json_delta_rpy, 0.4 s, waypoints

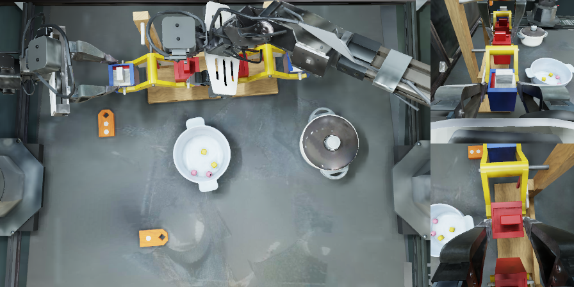R 217 46 166, -4 59 -81, 100 7 0, 40. L 204 190 162, 9 -89 -45, -100 -9 -1, 40. Camera -2 -9 857, 12 1 -99, 1 -100 -1

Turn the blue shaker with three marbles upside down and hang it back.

{"right": {"position": {"x": 0.0, "y": 0.0, "z": -0.5}, "rotation": {"roll": 0.0, "pitch": 0.0, "yaw": -0.1}, "grip": 0.00}, "left": {"position": {"x": -1.0, "y": 7.8, "z": 6.4}, "rotation": {"roll": 0.0, "pitch": 0.1, "yaw": 0.0}, "grip": 0.00}}
